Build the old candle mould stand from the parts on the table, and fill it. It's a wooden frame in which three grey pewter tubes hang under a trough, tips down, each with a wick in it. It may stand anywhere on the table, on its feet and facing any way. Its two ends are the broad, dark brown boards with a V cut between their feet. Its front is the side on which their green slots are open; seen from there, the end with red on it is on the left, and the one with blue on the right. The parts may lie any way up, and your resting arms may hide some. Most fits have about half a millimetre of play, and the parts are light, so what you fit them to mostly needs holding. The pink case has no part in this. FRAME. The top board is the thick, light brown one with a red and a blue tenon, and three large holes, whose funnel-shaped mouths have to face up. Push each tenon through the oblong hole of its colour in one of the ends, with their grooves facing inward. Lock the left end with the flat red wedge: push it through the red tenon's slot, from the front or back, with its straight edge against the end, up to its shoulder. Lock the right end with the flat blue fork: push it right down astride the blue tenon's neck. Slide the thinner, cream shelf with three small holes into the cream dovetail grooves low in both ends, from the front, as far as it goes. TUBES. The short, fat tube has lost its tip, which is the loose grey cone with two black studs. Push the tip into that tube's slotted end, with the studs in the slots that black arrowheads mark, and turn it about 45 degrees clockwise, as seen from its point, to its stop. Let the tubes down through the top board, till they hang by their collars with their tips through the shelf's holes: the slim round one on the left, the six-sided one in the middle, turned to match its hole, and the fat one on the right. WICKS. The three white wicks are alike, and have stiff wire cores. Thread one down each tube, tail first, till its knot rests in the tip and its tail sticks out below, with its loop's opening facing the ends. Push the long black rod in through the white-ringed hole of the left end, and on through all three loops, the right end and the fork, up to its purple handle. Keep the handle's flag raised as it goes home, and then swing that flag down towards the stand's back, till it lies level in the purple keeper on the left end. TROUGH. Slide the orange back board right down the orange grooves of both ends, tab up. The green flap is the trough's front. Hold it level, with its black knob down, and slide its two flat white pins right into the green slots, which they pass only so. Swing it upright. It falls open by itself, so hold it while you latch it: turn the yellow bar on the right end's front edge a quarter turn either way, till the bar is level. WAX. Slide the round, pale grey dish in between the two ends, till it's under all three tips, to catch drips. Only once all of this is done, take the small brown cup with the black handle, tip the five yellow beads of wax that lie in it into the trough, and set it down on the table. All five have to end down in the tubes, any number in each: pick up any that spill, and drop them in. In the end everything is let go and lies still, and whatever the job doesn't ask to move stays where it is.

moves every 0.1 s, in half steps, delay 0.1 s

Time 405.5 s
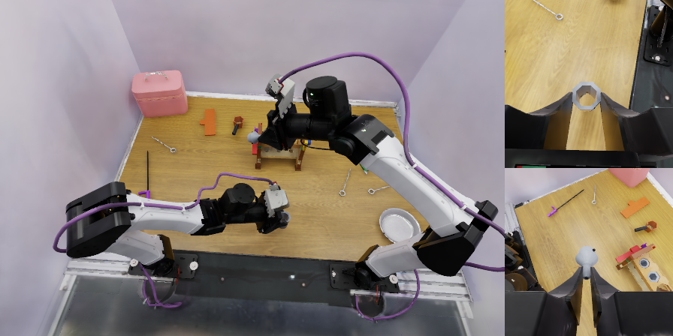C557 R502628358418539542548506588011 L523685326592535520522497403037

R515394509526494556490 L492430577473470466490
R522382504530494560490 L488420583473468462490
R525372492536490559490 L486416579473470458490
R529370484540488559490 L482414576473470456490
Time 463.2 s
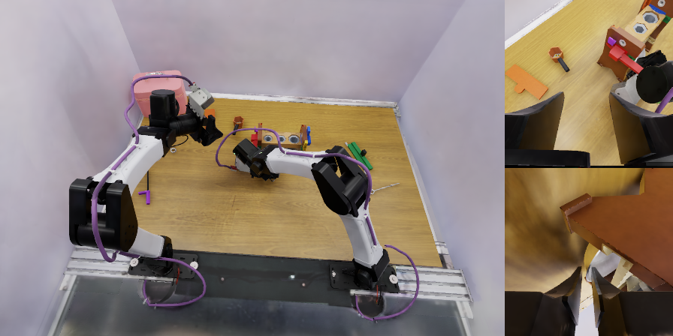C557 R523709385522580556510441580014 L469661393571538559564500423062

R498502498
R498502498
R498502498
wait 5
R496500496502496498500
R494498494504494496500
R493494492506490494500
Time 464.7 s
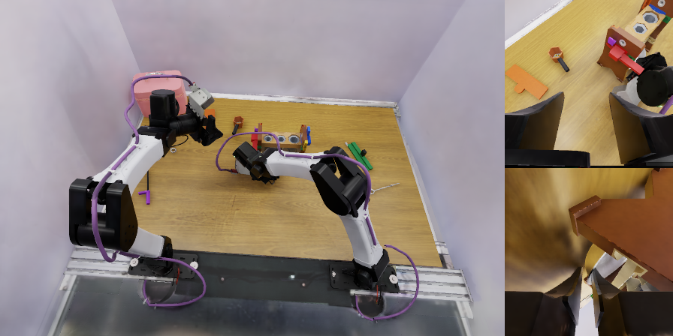C557 R523710385523578558504439579014 L469661393571538559564500423062

R491476487510486493500
R489474487509486491500
R489472487511486491500
R489470489511486491500
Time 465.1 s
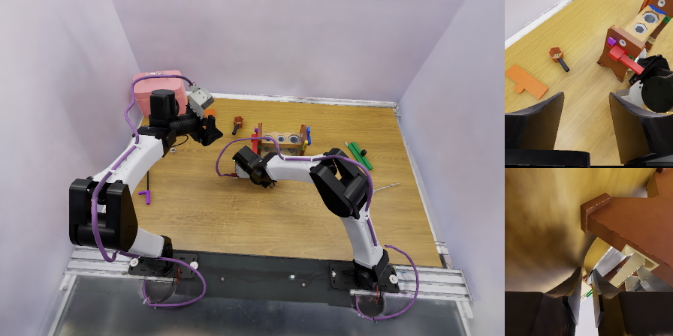C557 R523709384524575562498437577014 L469661393571538559564500423062

R489468489514486493500
R487464489514486493500
R487462489516486493500
R482448479519484489500
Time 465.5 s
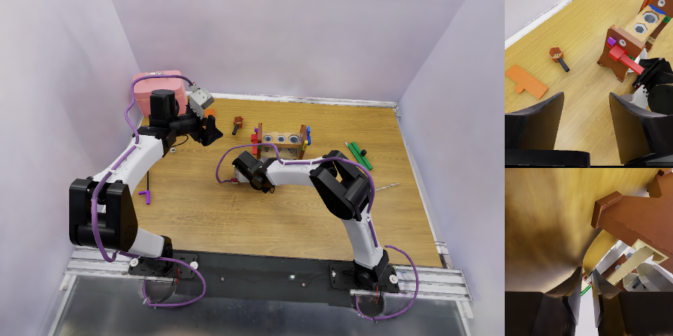C557 R523709383523571566490434575014 L469661393571538559564500423062

R480436467523480486500
R507430463511484489500
R540426467501490492500
R565424479496498496500
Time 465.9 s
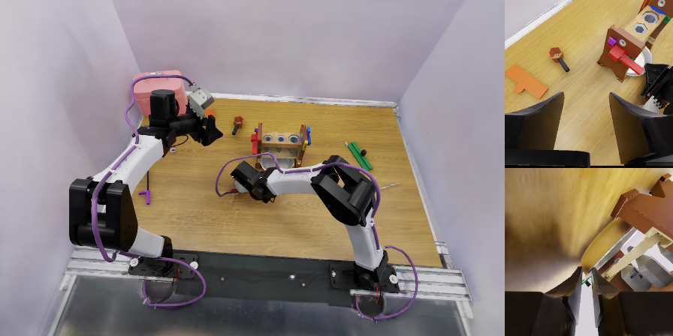C557 R522707377522568570478434572014 L469661393571538559564500423062

R583438482488500495500
R593458479479500493500
R596476475473498492500
R594482471471496492527
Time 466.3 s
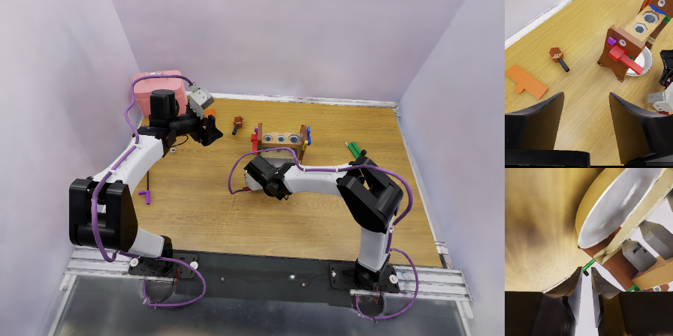C557 R534700375524571566477438575014 L469661393571538559564500423062

R592482469471496492527
R590480469471494492520
R590480469469494492500
R592482469469494492500
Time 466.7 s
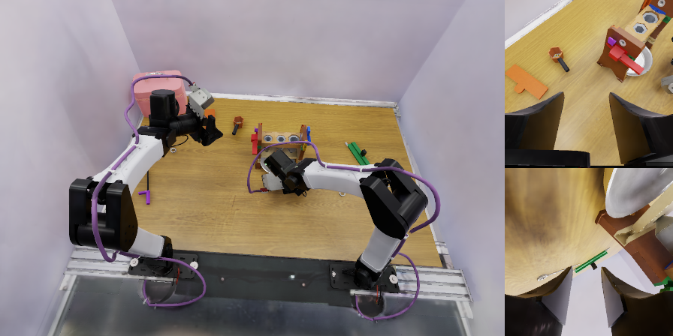C557 R549699371527579555476450583040 L469661393571538559564500423062

R592484467467494492500
R592486465467492492500
R590486463467492492500
R589488461467492492500
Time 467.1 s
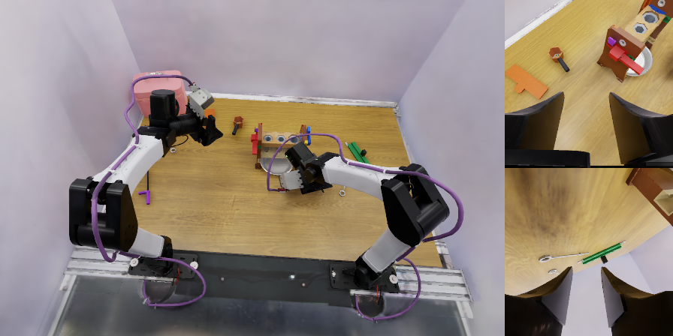C557 R564697369529585544476462589040 L469661393571538559564500423062

R589488461467490492500
R589488461465490493500
R591488461465490493500
R589488461465490493500
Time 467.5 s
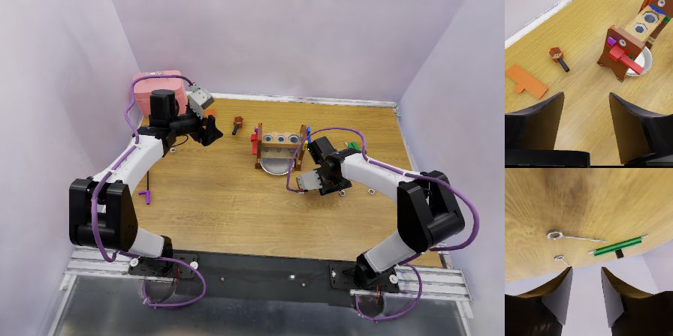C557 R579696365532589532475476594040 L469661393571538559564500423062

R585488462466490495500
R575488462467490494500
R556486468474488498500
R538494477482488499500
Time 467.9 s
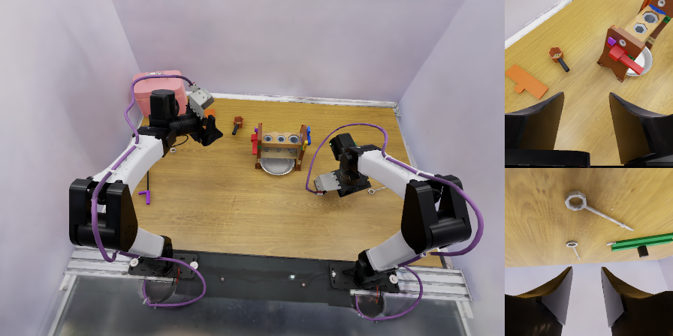C557 R593697361535592518475490596040 L469661393571538559564500423062

R527502486488490501500
R523508488490492501500
R519512489492494501500
R515512489492494501500
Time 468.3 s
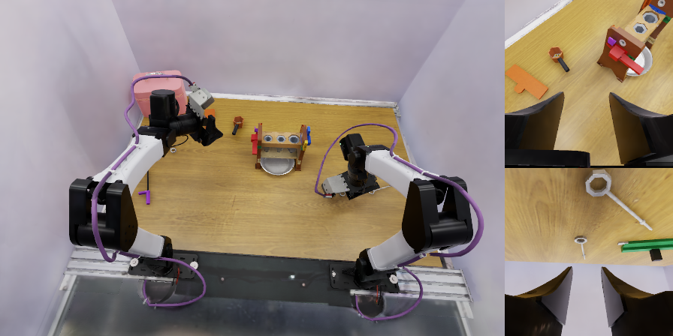C557 R598698359535593513472497596040 L469661393571538559564500423062

R512512493494496500500
R512512495496496500500
R512514495
R514516493494498500500
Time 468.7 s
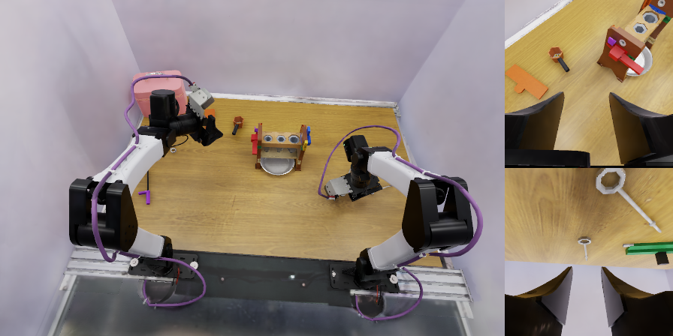C557 R600699359535593512471499596040 L469661393571538559564500423062

R510512495
R504508496
R500504496
R498502496
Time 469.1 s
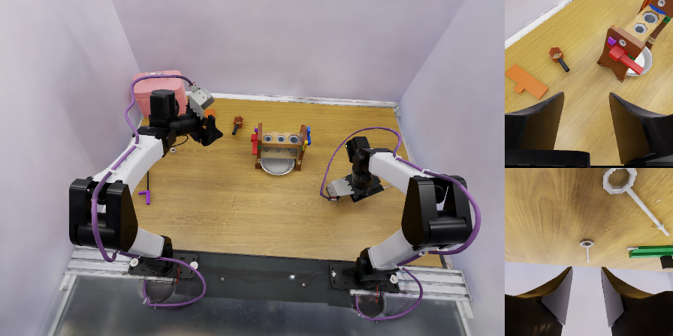C557 R602701359535593511471500596040 L469661393571538559564500423062

R498502494
R500502494
R500502494
R500502494
R500500494
R500500496
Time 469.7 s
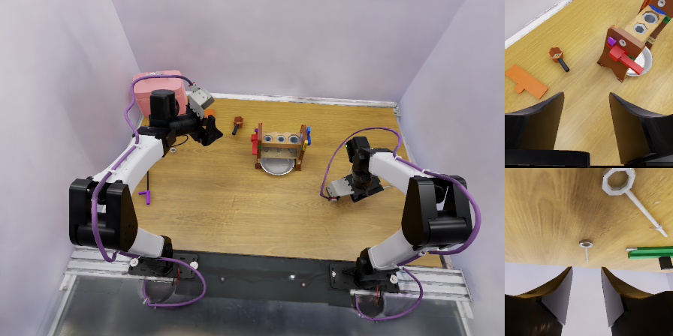C557 R602701359534593511470500596040 L469661393571538559564500423062

hold
R504508500
R508514499
R510522501
R510526505
R509528511
R509526513
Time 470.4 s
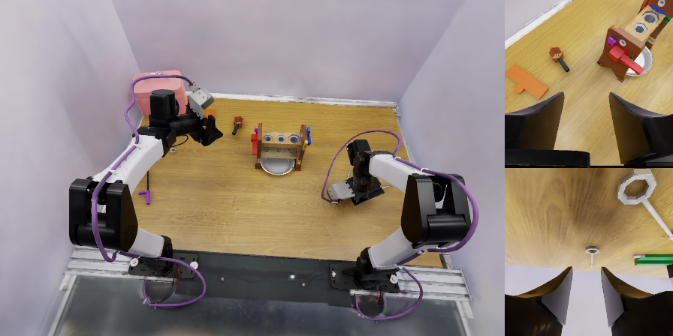C557 R603704357534594508471503596040 L469661393571538559564500423062

R507522516
R507518516
R505516516
R507516514
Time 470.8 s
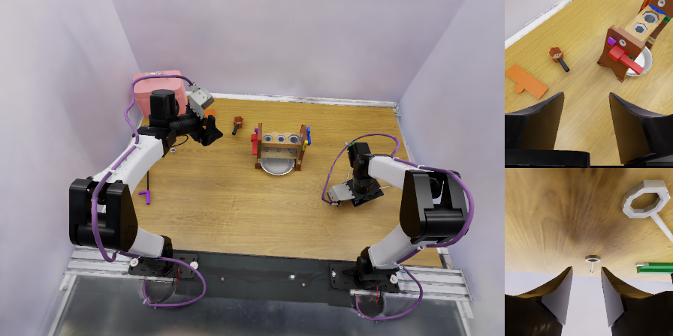C557 R604708357534594508471503596040 L469661393571538559564500423062

R505516514
R505516514
R505512512
R503508512
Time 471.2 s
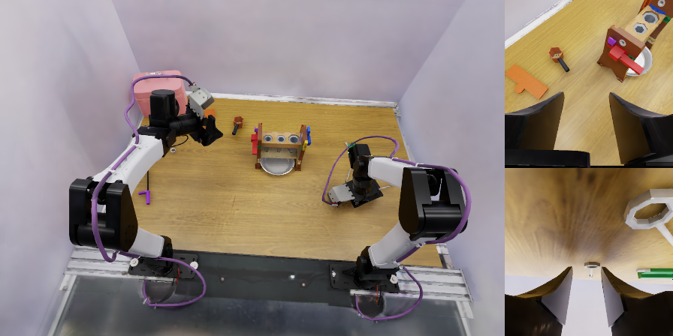C557 R605711358534594508471503596040 L469661393571538559564500423062

R503504510
R501502510
R501502508
R500500506
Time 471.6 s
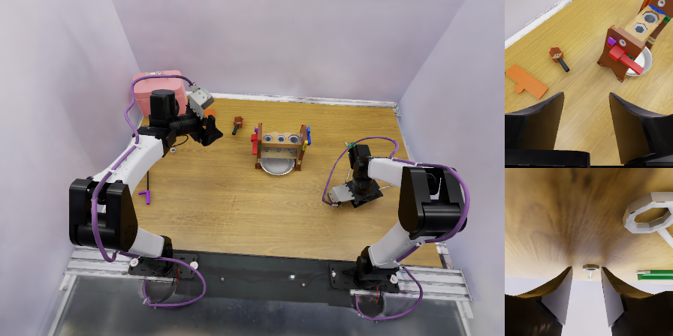C557 R606711358534594509471502596040 L469661393571538559564500423062

R500502506
R500500506
R500500504502500500460
R500500502500500500460
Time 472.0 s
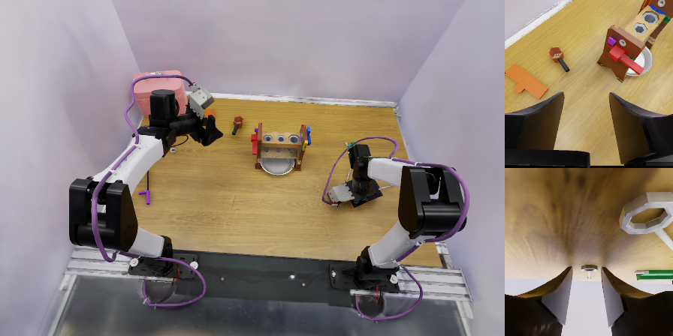C557 R606712359534593509470501596034 L469661393571538559564500423062

R500500502500500500473
R500500500500500500480
R500500500500500500480
R500498500500500500480
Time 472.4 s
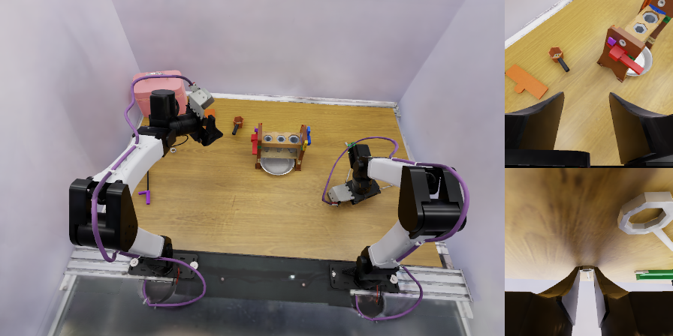C557 R606712359534593510470501596020 L469661393571538559564500423062

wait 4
R500474500
R500450500
R496412522506500502490
R491380547514500503490
R487358567520500505490
R483358567521502507490
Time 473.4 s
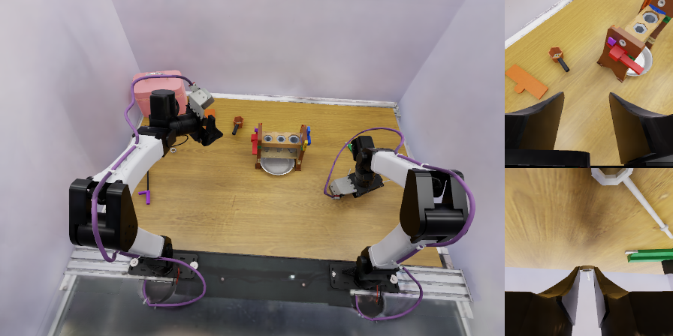C557 R605701364534593513470497595020 L469661393571538559564500423062

R480360556519502507490
R477360546519502509490
R475360536519502509490
R470358530519502511490
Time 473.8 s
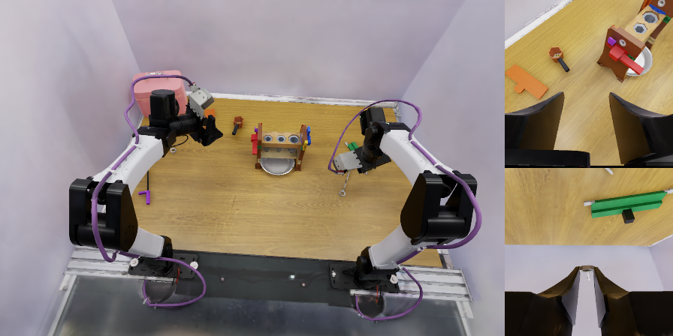C557 R605680376531592524471485594020 L469661393571538559564500423062

R467354520521504512490
R467352512521504512490
R468358500519504513490
R467360490519502513490
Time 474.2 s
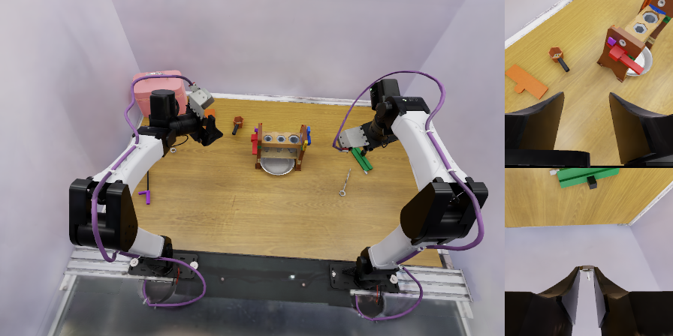C557 R602657382528589537472471592020 L469661393571538559564500423062

R461368483519502519490
R452372479520500525490
R437394485519500535490
R421416494517498545490
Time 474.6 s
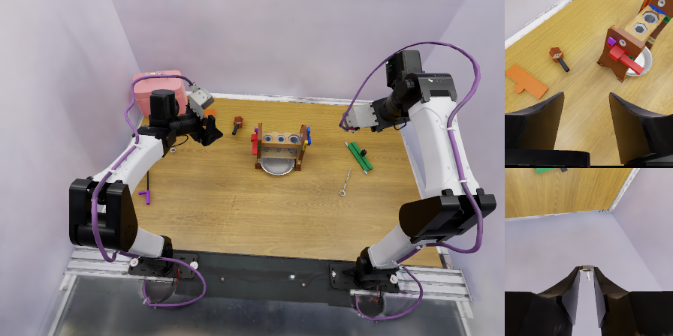C557 R598634382522584549474457586020 L469661393571538559564500423062

R408456507510496553490
R401480517506494558490
R396498528502494560490
R390504532501494562490
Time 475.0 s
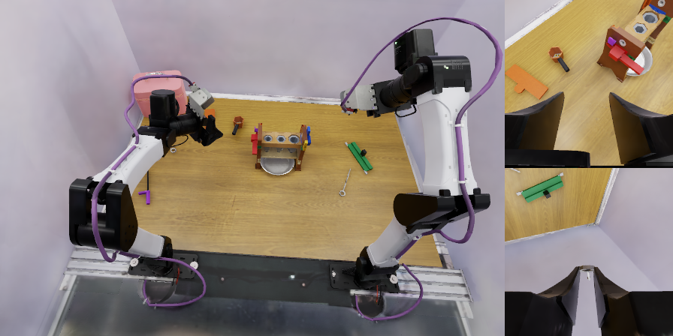C557 R589625384506583555482447582020 L469661393571538559564500423062

R414498524502496548490
R414500524500494548490
R410498527500494550490
R422494524501494544490
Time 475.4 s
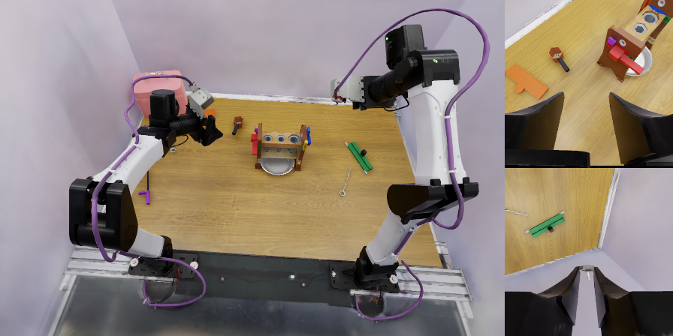C557 R578628388486583553492445583020 L469661393571538559564500423062

R412498529500492548490
R404496533500492552490
R416486530503492544490
R406484533502492548490
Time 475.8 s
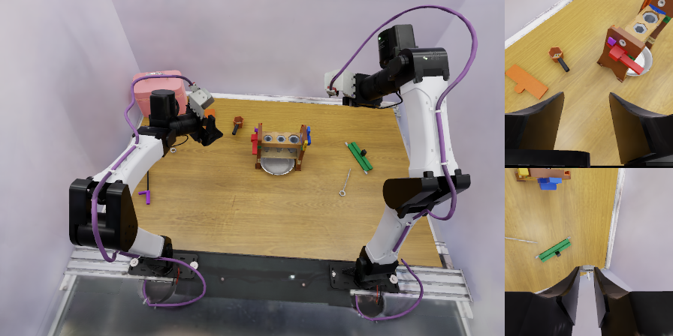C557 R568632392468582548501449586020 L469661393571538559564500423062

R398482534500490552490
R386484534496488558490
R380486533492486561490
R380484527488484561490
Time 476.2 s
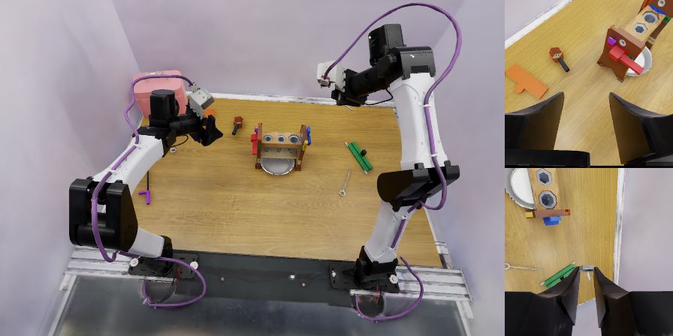C557 R557635397451576543508455589020 L469661393571538559564500423062

R379480521486484561490
R381476513484482561490
R384476505482480561490
R388474498480478560490
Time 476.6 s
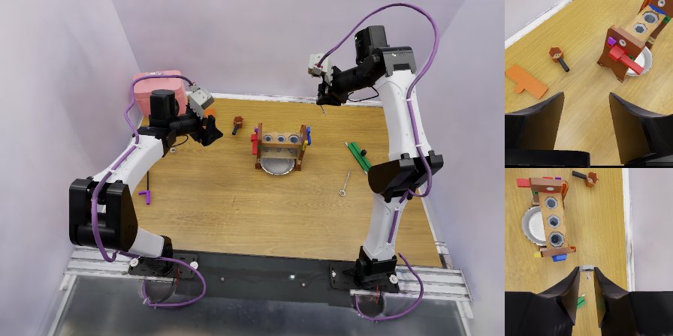C557 R544638401433566533514467593020 L469661393571538559564500423062

R389474494478478558490
R393478486474476556490
R394482480472474554490
R396486474471476546490
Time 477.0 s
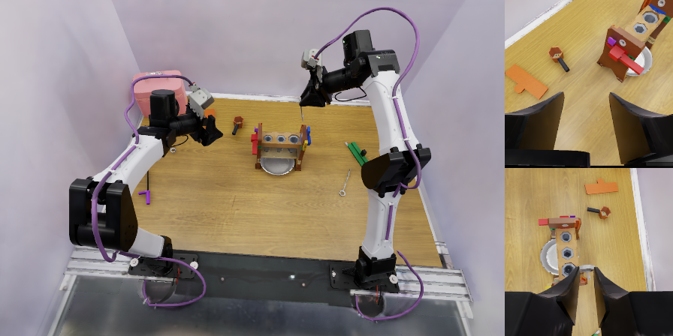C557 R532639401417552521513482598020 L469661393571538559564500423062

R402496473473478540490
R410502475474480532490
R430498481482484525490
R443488488493490521490
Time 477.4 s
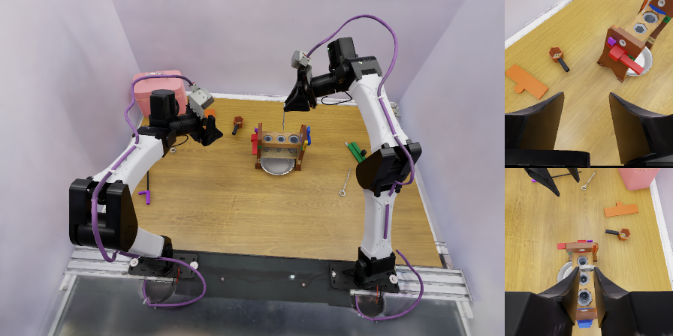C557 R521643399410542508507497600020 L469661393571538559564500423062

R451492490497492516490
R455496489499494512490
R457472487507494512490
R467460486511494513490
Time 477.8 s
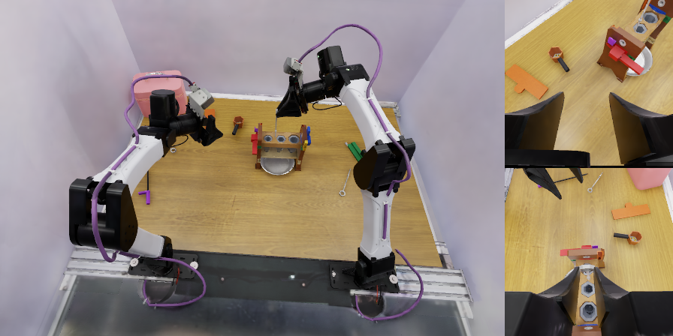C557 R516649399408540504506505600020 L469661393571538559564500423062

R475466486511494511490
R479470484509494509490
R483472483509496509490
R483474483509496507490
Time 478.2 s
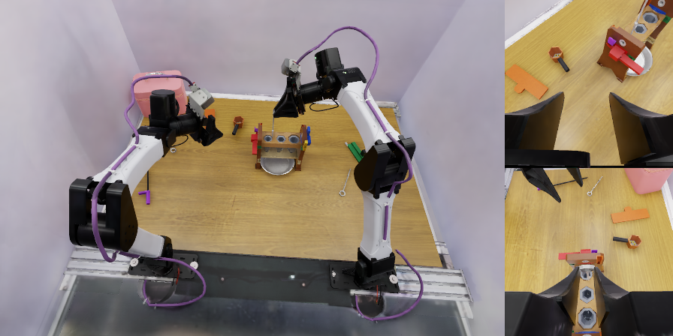C557 R514650399407538504506503600020 L469661393571538559564500423062

R485472485507496508490
R485470487504496506490
R485470487504496506490
R485470487504496506490
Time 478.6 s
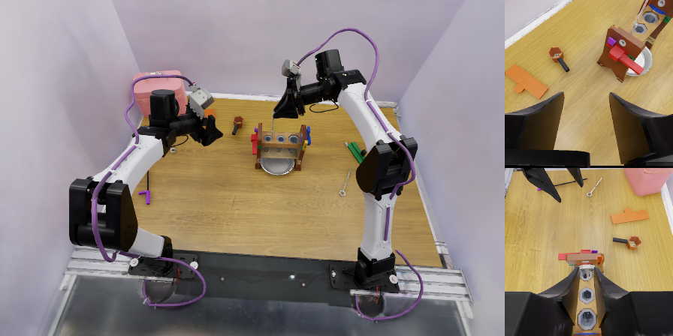C557 R514650399407537504506502600020 L469661393571538559564500423062

R485470487504496506490
R485470487504496506490
R487472487504496506490
R493472490504496506490
R500476494504498504490
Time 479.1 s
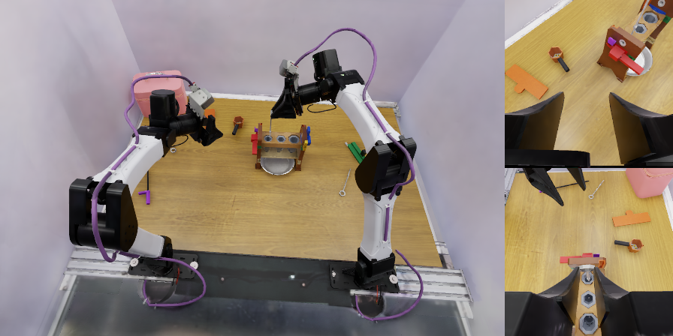C557 R512649398407536503504502600020 L469661393571538559564500423062

R502484498
R502492500
R502496502
R502496502
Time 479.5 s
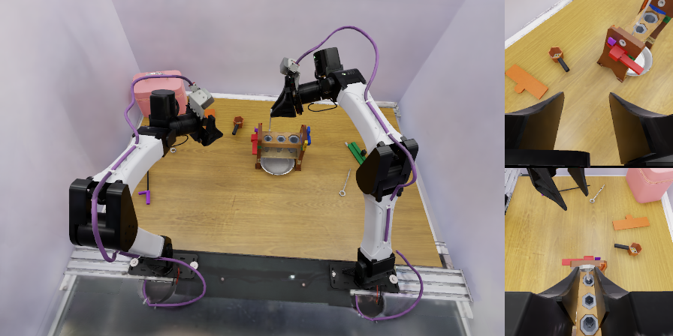C557 R512647397406535503504501600020 L469661393571538559564500423062

R502496502
hold
R502504500
R502506500
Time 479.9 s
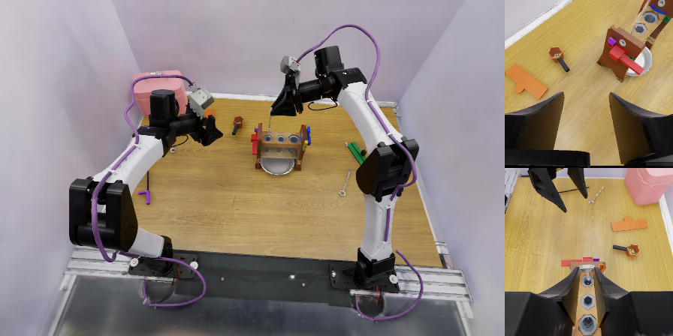C557 R512646398406534503503499600020 L469661393571538559564500423062

R502508500
R502508500
R502506500
R500506500
R500506500
R500504500
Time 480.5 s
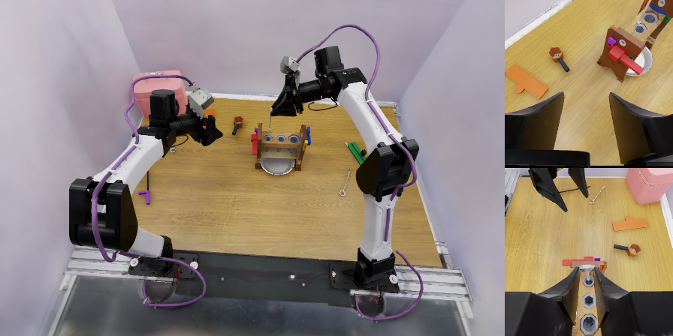C557 R512646397406535503503500600020 L469661393571538559564500423062

R500504502
R500504502
R502518504498504502490
R503530508496506504490
R502540506498506504490
R501532508502504504490
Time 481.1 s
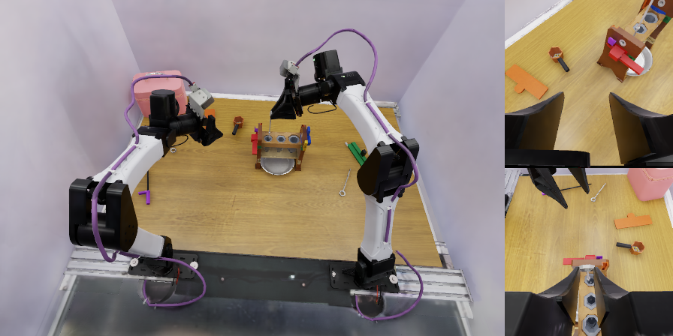C557 R512650397406535503504504600020 L469661393571538559564500423062

R501520510506504504490
R501516510508502503490
R501520508506502504490
R502524506506502504490
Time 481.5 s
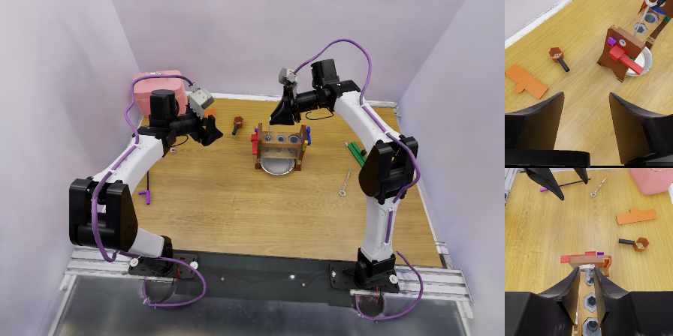C557 R512656397406535503505504600020 L469661393571538559564500423062

R502528506506502504490
R502526506506502504490
R502522506506502504490
R502522506506502504490
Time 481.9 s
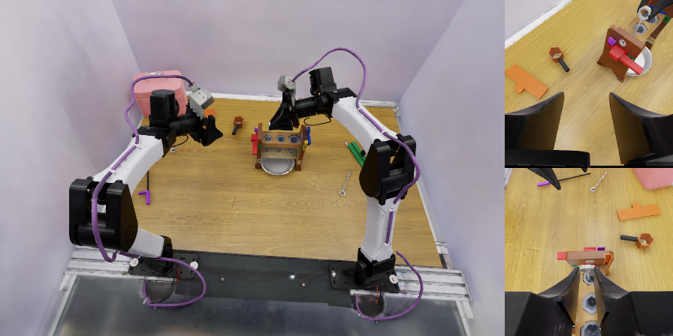C557 R512662397406535503505505600020 L469661393571538559564500423062

R502522506506502504490
R502524506506502504490
R502524504
R504526502
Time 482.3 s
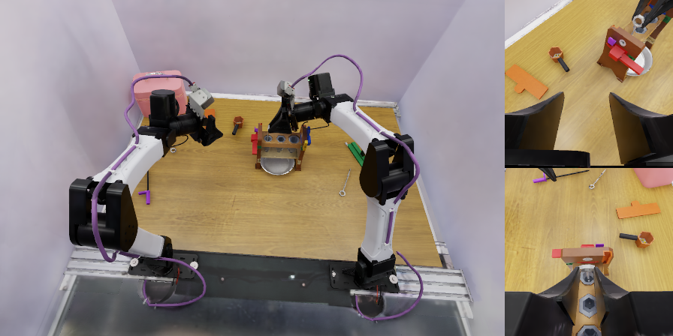C557 R512667398406534504505502600020 L469661393571538559564500423062

R502522502
R502514502
R502512502
R502514502
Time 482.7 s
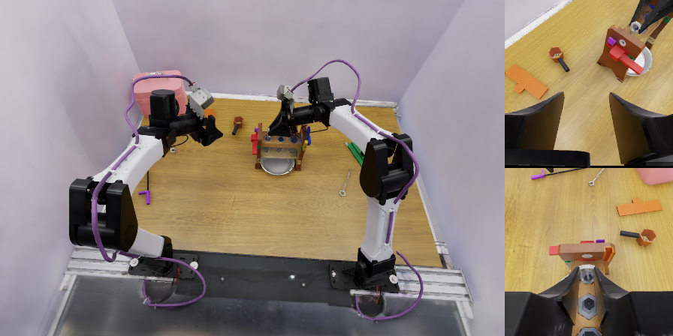C557 R512670398406534504505502600020 L469661393571538559564500423062

R502520502
R504522502
R502518502
R502512502
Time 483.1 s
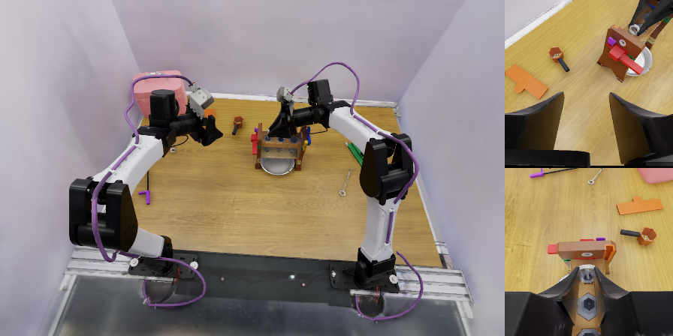C557 R512672398406534504505502600020 L469661393571538559564500423062

R502510502
R502508502
R502508502
R504508502
R502508500
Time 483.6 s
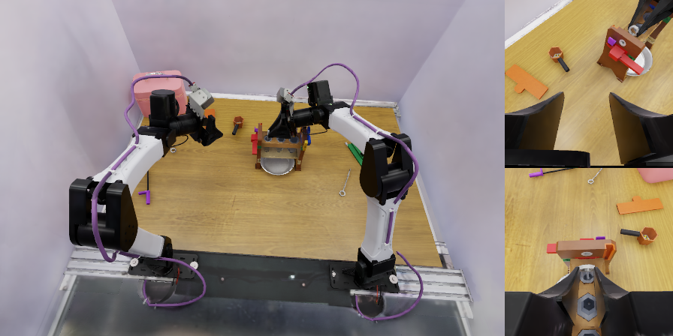C557 R512672398406534504505501600020 L469661393571538559564500423062

R502504500
hold
hold
hold
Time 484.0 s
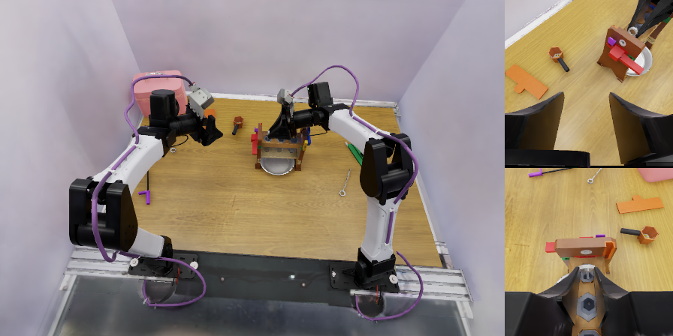C557 R512673398406533505506502600020 L469661393571538559564500423062

hold
R502498500500500498525
R502498500500500498525
R502498500500500498524
hold
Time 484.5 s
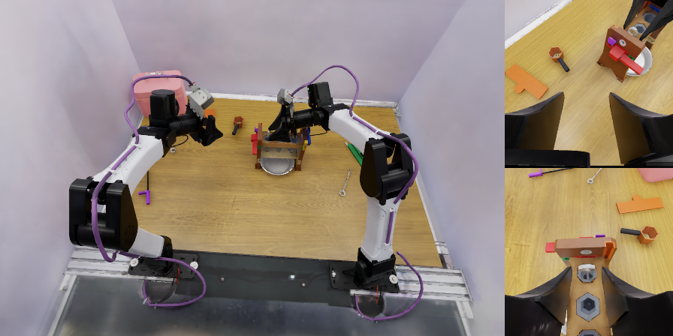C557 R512673398406533505506502600043 L469661393571538559564500423062

hold
hold
R500496502
R500494504
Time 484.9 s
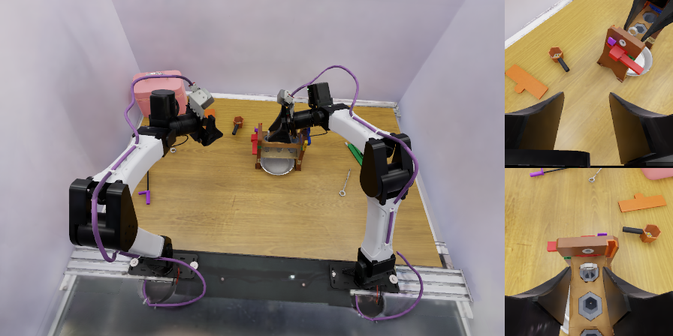C557 R512674397406533504506504600044 L469661393571538559564500423062

R498494506
R498494506
R500496504
hold
